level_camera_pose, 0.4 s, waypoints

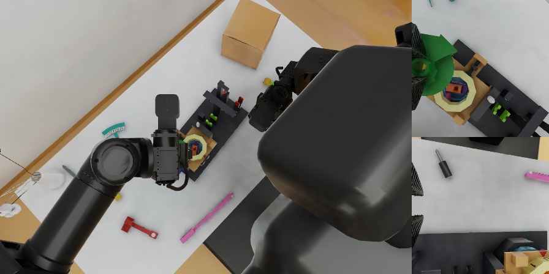R 167 890 220, -15 97 -21, -79 1 61, 24. L -80 776 114, -1 98 18, 100 1 1, 22. Camera 1049, 0 98 20, 100 0 0
R542722305485597479421501561024 L480694278499598518600501501022

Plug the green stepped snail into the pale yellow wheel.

R542722305484597480421500562025 L491708287498598518599500513004
